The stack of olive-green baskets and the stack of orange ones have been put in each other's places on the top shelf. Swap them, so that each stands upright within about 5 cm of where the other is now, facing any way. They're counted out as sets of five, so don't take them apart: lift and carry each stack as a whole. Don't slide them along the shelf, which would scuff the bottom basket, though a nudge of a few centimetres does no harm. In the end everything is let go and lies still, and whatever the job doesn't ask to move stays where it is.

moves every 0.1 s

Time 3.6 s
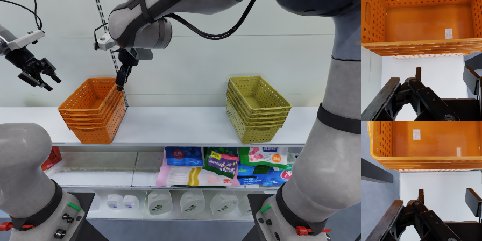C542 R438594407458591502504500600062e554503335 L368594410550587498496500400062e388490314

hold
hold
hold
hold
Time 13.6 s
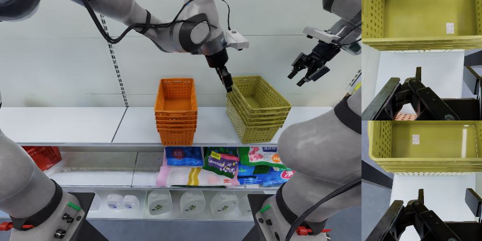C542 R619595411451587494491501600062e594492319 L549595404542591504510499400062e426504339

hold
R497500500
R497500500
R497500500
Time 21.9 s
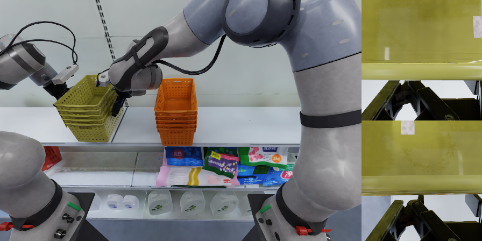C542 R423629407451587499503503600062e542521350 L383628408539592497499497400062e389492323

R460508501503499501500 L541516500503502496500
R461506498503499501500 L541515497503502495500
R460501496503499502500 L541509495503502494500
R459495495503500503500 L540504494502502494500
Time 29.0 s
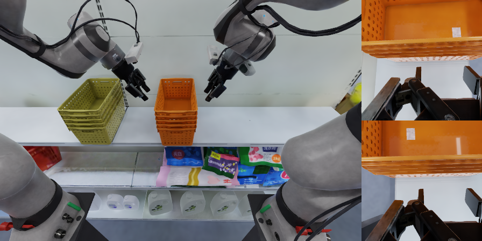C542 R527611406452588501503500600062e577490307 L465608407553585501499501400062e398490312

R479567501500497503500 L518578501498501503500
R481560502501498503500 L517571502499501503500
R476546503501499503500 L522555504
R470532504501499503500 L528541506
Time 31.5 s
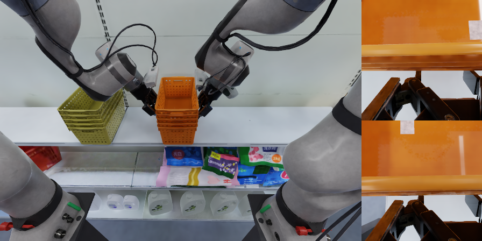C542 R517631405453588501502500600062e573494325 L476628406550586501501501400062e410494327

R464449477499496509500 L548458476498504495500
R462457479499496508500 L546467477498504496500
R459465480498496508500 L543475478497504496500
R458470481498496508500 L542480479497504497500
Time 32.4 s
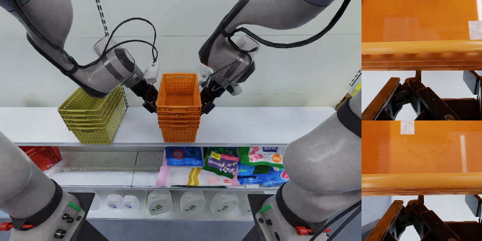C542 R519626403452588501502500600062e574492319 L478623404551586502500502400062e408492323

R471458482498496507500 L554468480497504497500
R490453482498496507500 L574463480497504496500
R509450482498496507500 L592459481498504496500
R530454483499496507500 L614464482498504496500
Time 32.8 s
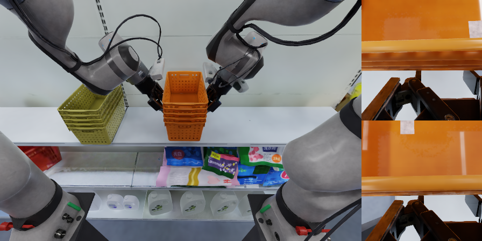C542 R526623402452588500502502600062e576491314 L486619403551586501501501400062e409492322

R545461484499496507500 L629471484499504496500
R553468487500496507500 L636481487499504496500
R556472490501496507500 L639492490499503497500
R556474493501496508500 L637500493498503497500
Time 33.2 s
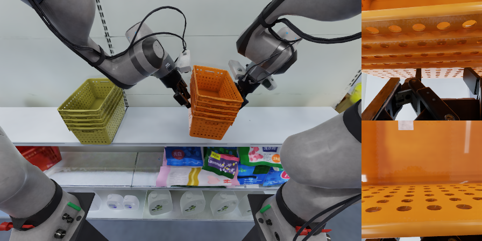C542 R553621400452588498502504600062e581489308 L514611401552585501499502400062e417495325

R555474495502497508500 L635504495498502498500
R554473496502497508500 L634505496498502497500
R553473498502496508500 L632504497499501497500
R546477502502495509500 L625508500499501496500
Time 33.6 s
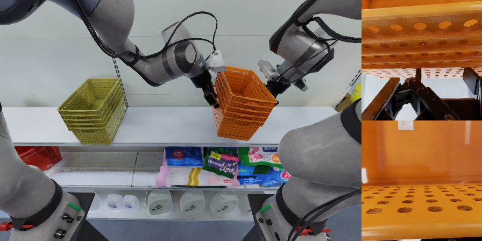C542 R582620398452588500505502600062e586490309 L542612400553585500497501400062e430503333

R538483505501495509500 L618512502499500496500
R518499509500494510500 L599524505499500497500
R501513513499494509500 L582533508
R481519512498494509500 L563535508499500499500
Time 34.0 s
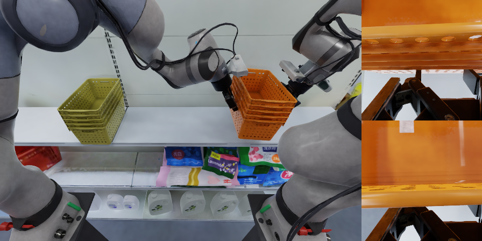C542 R600622400453588502506500600062e590490313 L560617402553585499497501400062e442513338

R468521511499494508500 L550532506
R460517507500494507500 L543524502500500500500
R456513505502495507500 L538517499
R453508503503495507500 L536510497501500500500
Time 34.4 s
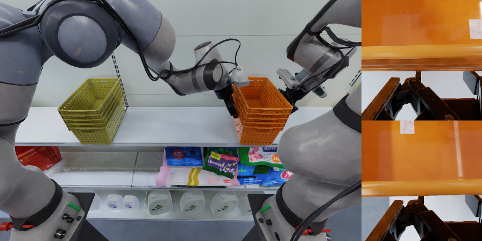C542 R604632402455589500505503600062e592493324 L563630404549587498497499400062e449522342

R452505501503496507500 L535507495
R452500499503496508500 L535501494
R453496498502496508500 L535498493
R453495497501496509500 L535497492
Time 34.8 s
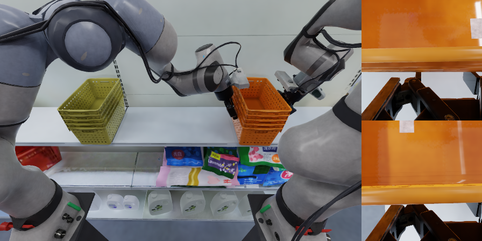C542 R604634403457590501505501600062e592494325 L563632405548588498497499400062e450524342

R453495497501496509500 L535496492
R453494497501496509500 L535496492
R453494497501496509500 L534496492
R453494497501496509500 L534496492
R453494497501496509500 L534496492
R465494499501496509500 L525499494
R477494501501496509500 L515501497
R495488501501496509500 L499496497
R512482501501496509500 L483491498
R519466501502496508500 L477474498
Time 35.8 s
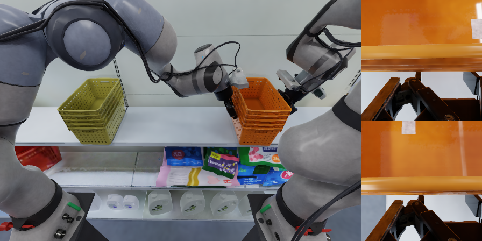C542 R604632403453588500504502600062e593494325 L563632406550587499497500400062e449522342

R524453502502497506500 L471458496
R522439501502497503500 L471442494
R516427499503498503500 L473432490
R511416497503499502500 L474427488498501502500
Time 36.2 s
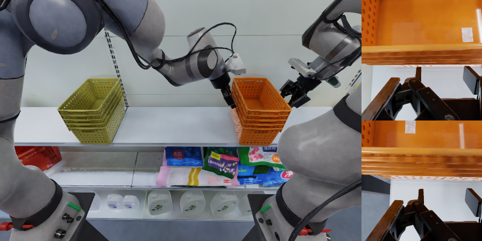C542 R612619404451587499501502600062e594493321 L559614407553585500497501400062e442514339

R509410495 L473427489498501503500
R507416493 L474436492498500504500
R507424493 L475445493499499504500
R505443493 L479463495499499504500
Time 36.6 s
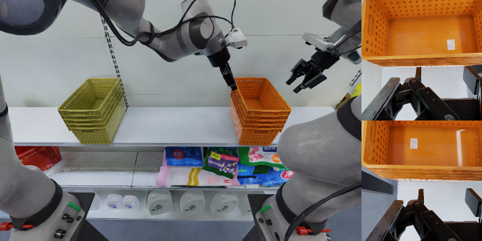C542 R615596404450587500502501600062e591490311 L555592406553584498496500400062e434505334

R504458494 L482476495499499505500
R501474494 L486492496499499505500
R500485495 L489502497500499505500
R499490494 L491507498500499504500
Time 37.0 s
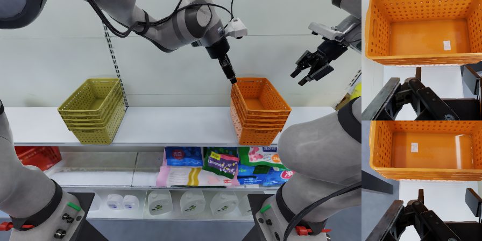C542 R616590404451587501502500600062e591490308 L553586405553585498496500400062e431503332

R499492494 L491508498500499504500
R499492494 L491508498500499504500
R499492495 L492507499500499504500
R499492496 L493506499500499503500
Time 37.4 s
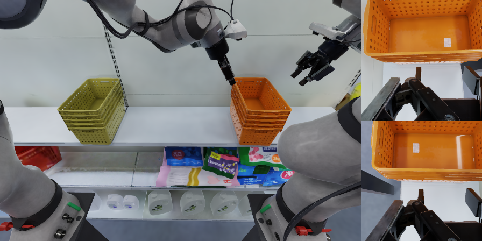C542 R616589404450587500502501600062e591490308 L552587405551586498496500400062e431503332

R498492497 L495503499
R498494498 L497501499
R497497499 L498499499
R498500500 L498498499
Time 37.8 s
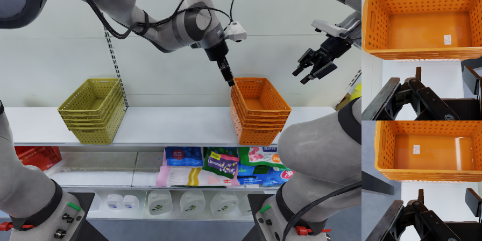C542 R616587403450586501502500600062e590490306 L551588405550587498497500400062e431503332

R498502500 L499498499
R499503500
R499503499
R500503499
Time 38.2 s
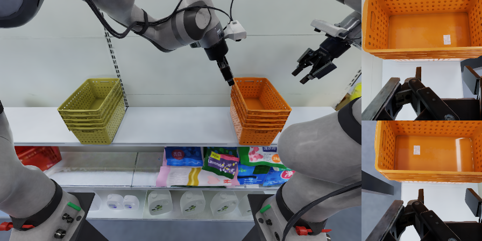C542 R615587403450586500501500600062e590490306 L551588405550587498497500400062e430502331

R500503500
R501502501
hold
R501501502
R501501502
R501501502
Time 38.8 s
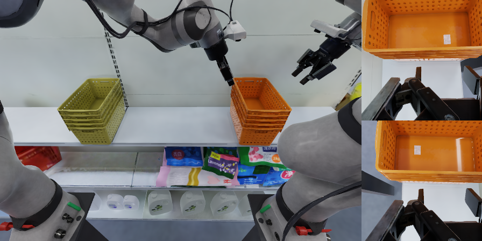C542 R615587403450586500502501600062e590490306 L551588405550587498497500400062e430502331

hold
hold
hold
hold
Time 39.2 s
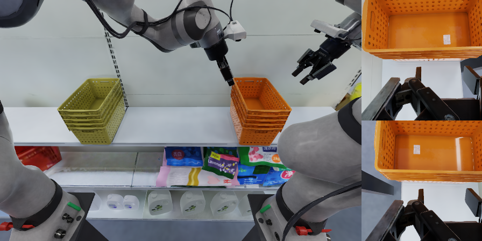C542 R615587403450587501502500600062e590490306 L551588405550587498497500400062e430502331

hold
hold
hold
hold
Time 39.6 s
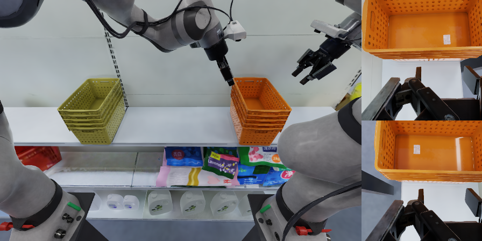C542 R615588403450587501502500600062e590490306 L551588405550587498497500400062e430502331

hold
hold
hold
hold
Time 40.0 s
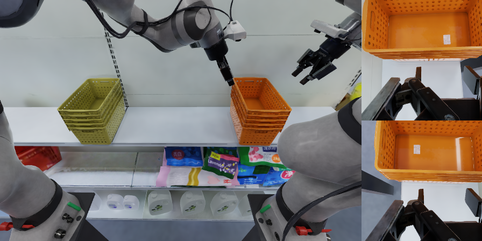C542 R615588403450587501501500600062e590490306 L551588405550587498497500400062e430502331

done
